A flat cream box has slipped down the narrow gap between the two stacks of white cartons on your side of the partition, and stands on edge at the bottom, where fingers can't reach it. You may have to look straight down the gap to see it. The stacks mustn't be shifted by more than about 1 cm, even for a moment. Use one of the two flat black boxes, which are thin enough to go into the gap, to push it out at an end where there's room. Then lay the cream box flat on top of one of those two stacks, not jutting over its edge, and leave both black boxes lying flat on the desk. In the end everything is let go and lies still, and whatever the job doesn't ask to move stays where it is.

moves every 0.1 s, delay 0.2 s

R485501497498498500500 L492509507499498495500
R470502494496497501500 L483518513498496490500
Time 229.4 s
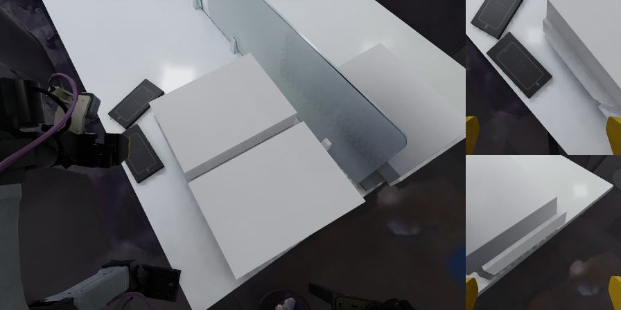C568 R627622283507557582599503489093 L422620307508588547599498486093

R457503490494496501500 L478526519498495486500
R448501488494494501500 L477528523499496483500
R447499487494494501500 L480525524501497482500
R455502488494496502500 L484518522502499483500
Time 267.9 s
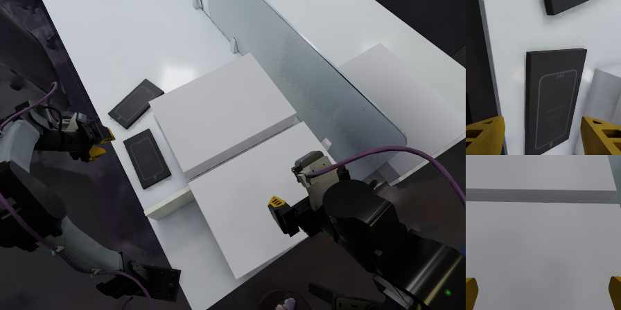C568 R522623288460565565585500553093 L392673333547584529568445548054

L502496491495500500500
L503496491495500500500
L502496491495500500500
L502496491495500500500
L502496491495500500500
L502496492496500500500
L502496492496500500500
L501496493496500500500
L501496493496500501500
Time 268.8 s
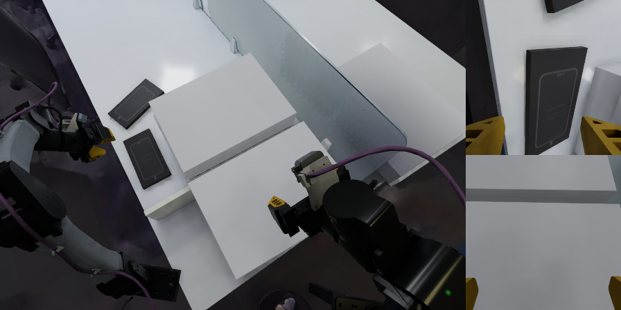C568 R522623288460565565585500553093 L393673332547584528568445548054

L501496494497500501500
L500496495497500501500
L500496495
L500496495
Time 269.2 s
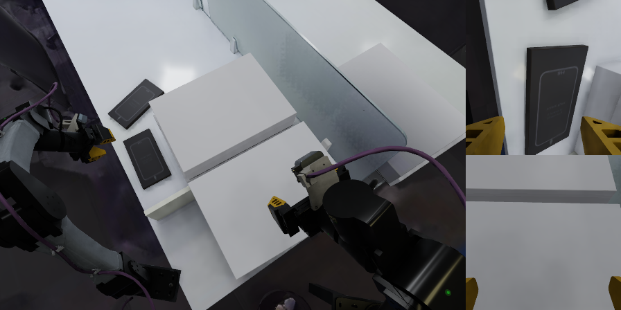C568 R522623288460565565585500553093 L393673332547584527568445549054

L500496495
L500496495
L500496495
L499496496
L499496497
L500497498
L500497499
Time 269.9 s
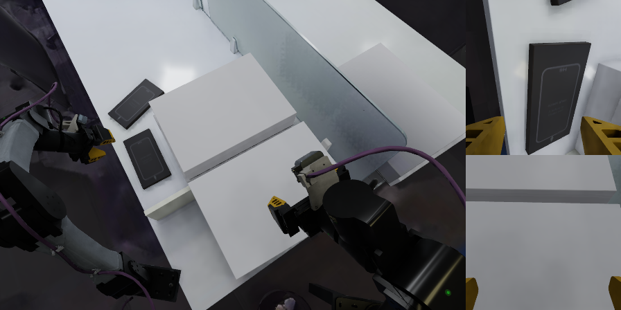C568 R522623288460565565585500553093 L393673331547585525568447550054

L500497500
L500497500
L500497500
L500497500
L499497500
L499497500
L499497500
L500497500
L507493490503507503500
L514490479505514506500
L520487469506520507500
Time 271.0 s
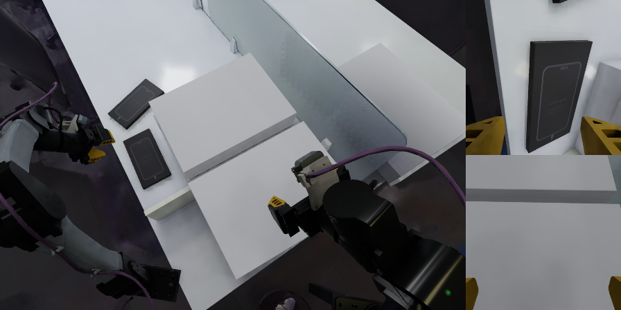C568 R522623288460565565585500553093 L393673331547585525569447550054

L524487465506523507500
L525490467507525507500
L524494467507526506500
L523495467508526506505
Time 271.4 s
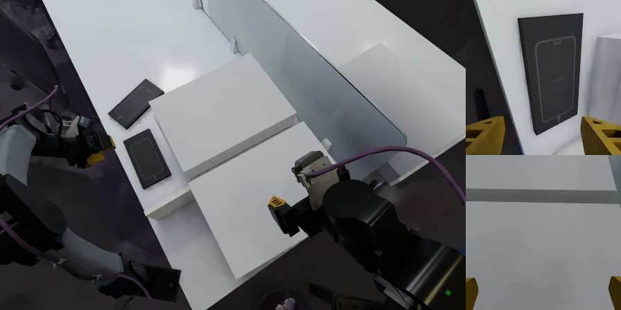C568 R522623288460565565585500553093 L398668322545587523581450532054

L522494468508526506505
L522494468509526506500
L522493468509526506500
L522494467508526506500
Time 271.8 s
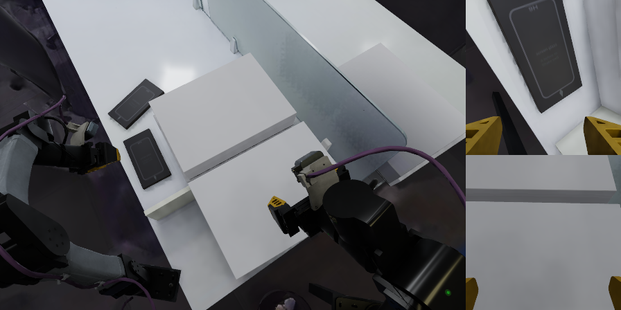C568 R522623288460565565585500553093 L403664313544588520589454507058

L522494468508526506500
L523495468508526506500
L522496467507525506500
L522497467507525506505
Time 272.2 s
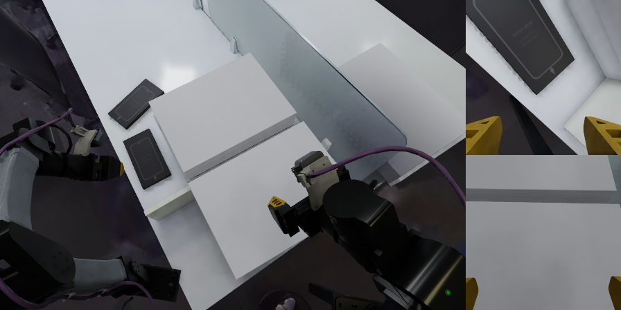C568 R522623288460565565585500553093 L408661305542589519590462481058

L522497467507525506505
L523500468507525506500
L524503468506524505500
L524507470507524506500
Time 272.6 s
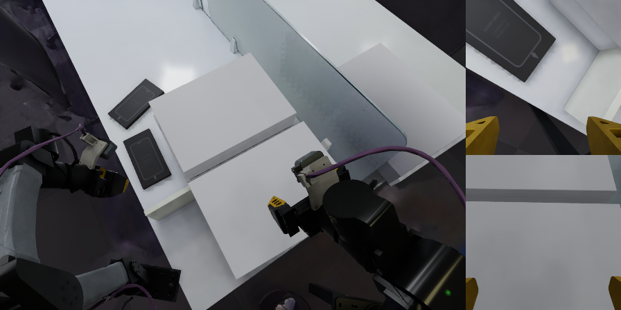C568 R522623288460565565585500553093 L414657296539590519586472457063

L523509473508524506500
L522510475508524507500
L521510477509524507500
L521512480510523508500
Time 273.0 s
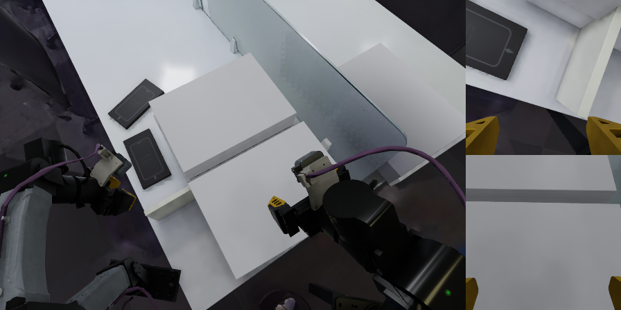C568 R522623288460565565585500553093 L420658288537591519574483435063

L520512482511523508500
L519517488510519507500
L517521495508514505500
L516532503506508503500
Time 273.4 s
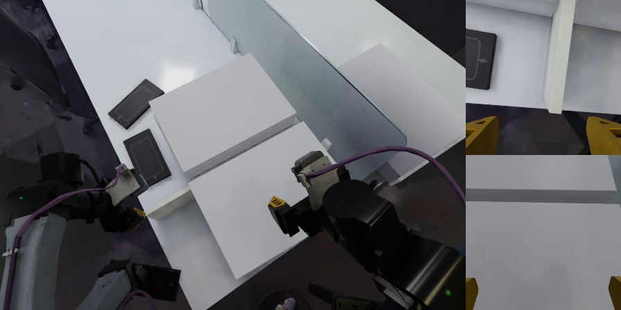C568 R522623288460565565585500553093 L428659281535592518558494419063

L514538511505504502500
L512540516503500502500
L509535520503497501500
L506530521503496501500
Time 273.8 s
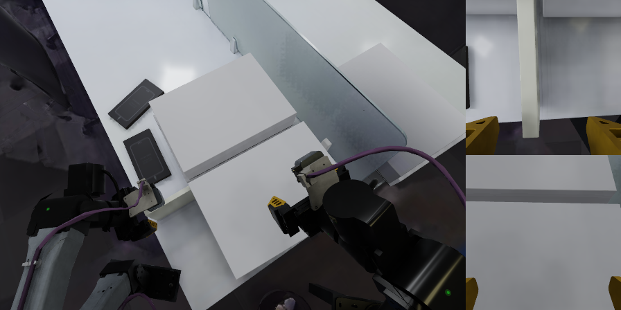C568 R522623288460565565585500553093 L433669278534593515548496412063

L503525518503496500500
L504521515503496500500
L505519513503497500500
L505518511502497500500
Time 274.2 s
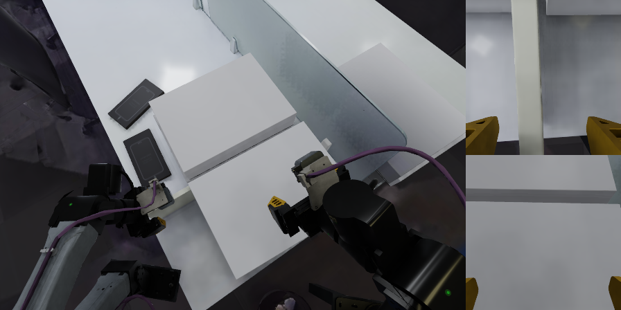C568 R522623288460565565585500553093 L435676281533593516549497413063

L504518510502497500500
L503516509502497500500
L504508506502498498500
L504501504502498496500
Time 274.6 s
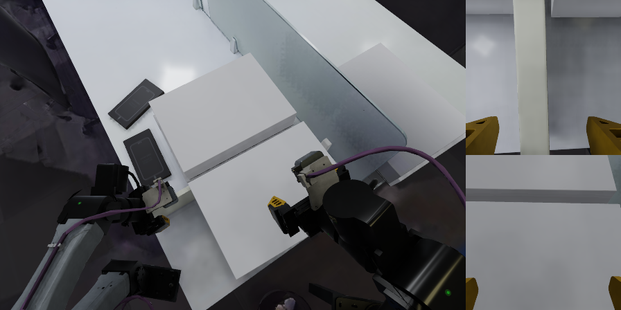C568 R522623288460565565585500553093 L436679283533593516550498413063

L504501503501498496500
L504501503501498496500
L504501503502499496500
L504501504502499496500
L504501504502499496500
L505501504502499496500
L505501503502499496500
L504501503502499496500
L504501503502499496500
L505501503501499496500
L505501503501499496500
L504501503502499496500
L504501504502499496500
L505501504502499496460
L505501504502499496460
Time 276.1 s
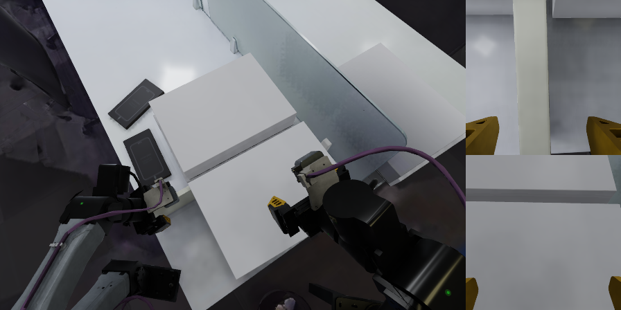C568 R522623288460565565585500553093 L436679283533593517550498413063

L504501503502499496460
L504501503501499496476
L505501503501499496487
L504501504502498496491
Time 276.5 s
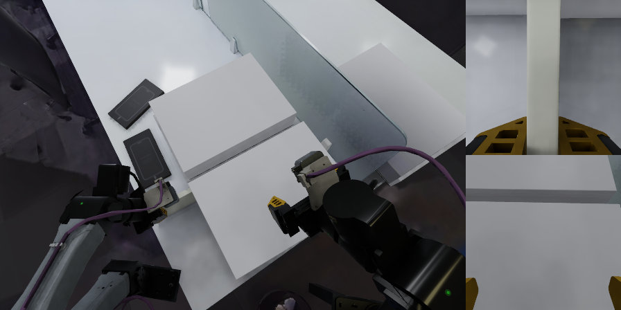C568 R522623288460565565585500553093 L436679283533593517550498413010

L504501504502498496491
L504501504502499496491
L500495500501499496491
L496489496501499495491
L490486492502499495491
L487484489502501495491
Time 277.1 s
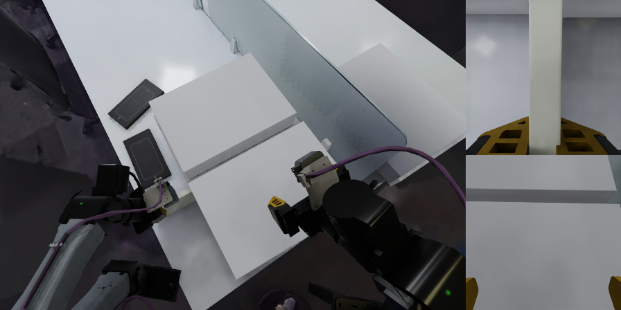C568 R522623288460565565585500553093 L435679282532593517551498414010

L484486486502503496491
L482487484501504496491
L482486485501504496491
L483484486501505495491
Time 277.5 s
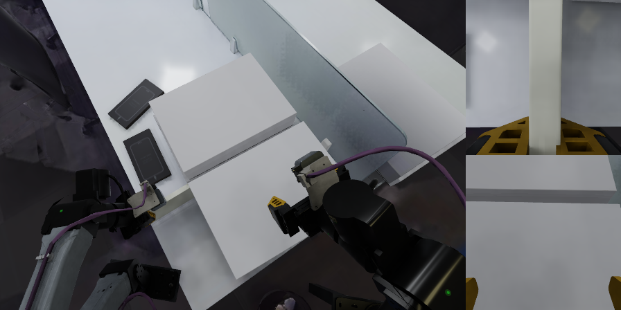C568 R522623288460565565585500553093 L427675278532593518554498416010

L488477489501505495491
L494472489500506494491
L499465493501506494491
L500461496502505495491
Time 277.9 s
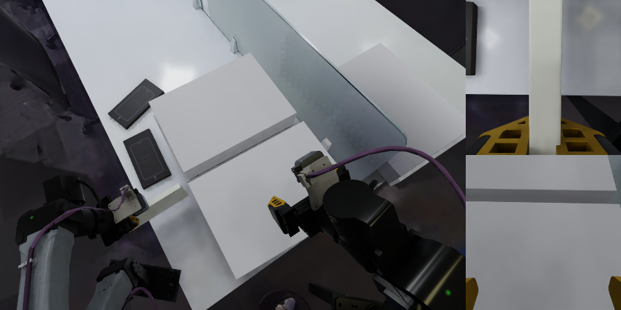C568 R522623288460565565585500553093 L419669276531593519554499416010

L499455504508504498491
L497452510512503501491
L495450518516503503491
L492449524519502505491
